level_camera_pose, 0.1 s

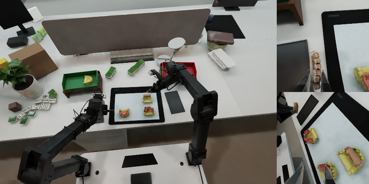R 60 734 473, -78 62 -12, 39 62 68, 31. L -234 796 397, 3 73 68, 100 0 -5, 15. Camera 887, -1 84 54, 100 2 0
R515684368422562488539562568031 L442699349503573568600500495015

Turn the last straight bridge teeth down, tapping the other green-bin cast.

R512682366422561484545571555031 L446696349512564576598505481010
